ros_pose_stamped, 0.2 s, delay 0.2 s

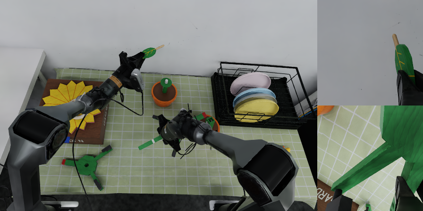R 275 -85 142, 20 14 -97, -85 -46 -24, 16. L 520 10 311, 79 -61 8, -8 -23 -97, 6. Camera 5 -2 893, 47 -7 -88, -1 -100 8
right_pose: {position: {x: 0.2755, y: -0.0850, z: 0.1416}, orientation: {x: -0.854, y: 0.506, z: -0.051, w: 0.111}}
right_gripper: {position: 0.0159}
left_pose: {position: {x: 0.5200, y: 0.0099, z: 0.3114}, orientation: {x: -0.369, y: 0.569, z: -0.692, w: 0.247}}
left_gripper: {position: 0.0062}

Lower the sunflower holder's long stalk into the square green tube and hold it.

right_pose: {position: {x: 0.3404, y: -0.1609, z: 0.1943}, orientation: {x: -0.899, y: 0.327, z: -0.253, w: 0.145}}
right_gripper: {position: 0.0000}
left_pose: {position: {x: 0.5059, y: 0.0010, z: 0.3009}, orientation: {x: -0.377, y: 0.574, z: -0.688, w: 0.236}}
left_gripper: {position: 0.0000}
